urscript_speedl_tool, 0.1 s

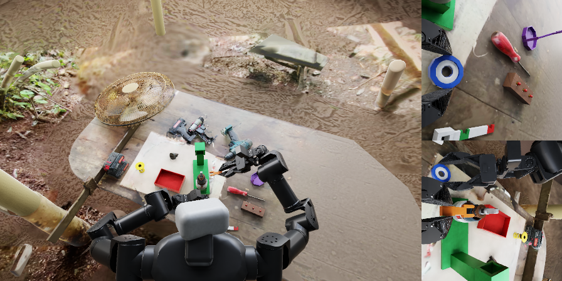R 75 1178 580, -76 65 -6, -7 0 100, 16. L 27 1347 461, 76 63 14, 17 1 -99, 54. Camera 1357, 2 83 55, 100 -2 0

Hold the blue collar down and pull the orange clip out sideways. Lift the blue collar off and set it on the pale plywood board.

speedl(in_tool([0.000, 0.000, 0.000, 0.00, 0.00, 0.00]), a=5) # right
rq_move(255) # right
speedl(in_tool([0.000, 0.000, 0.000, 0.00, 0.00, 0.00]), a=5) # left
rq_move(59) # left
